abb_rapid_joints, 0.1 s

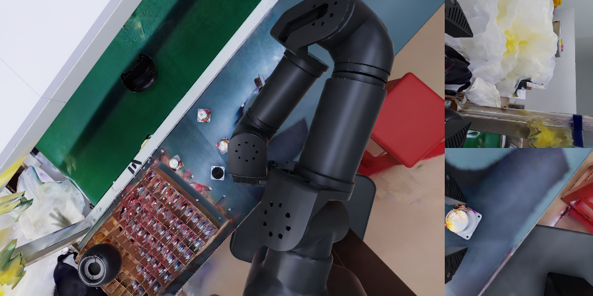R joints -50 -98 90 -154 51 -32 67, 101 -255 11, 0 0 -100, -20 98 0, 61. L joints 3 13 35 -144 8 63 -43, 481 349 240, 94 -23 -25, -24 -97 -2, 108. Camera 94 -336 853, 16 6 -99, -96 -24 -17
T_ROB_R: MoveAbsJ [-49.6,-97.6,90.4,-154.3,50.9,-32.5,67.3], vmax, fine, tool0;
T_ROB_R: g_MoveTo 60.9;
T_ROB_L: MoveAbsJ [3.0,12.7,35.2,-144.4,7.7,62.9,-42.9], vmax, fine, tool0;
T_ROB_L: g_MoveTo 107.8;

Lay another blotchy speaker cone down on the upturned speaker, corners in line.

T_ROB_R: MoveAbsJ [-49.4,-97.5,90.7,-154.2,51.2,-32.2,67.2], vmax, fine, tool0;
T_ROB_R: g_MoveTo 62.2;
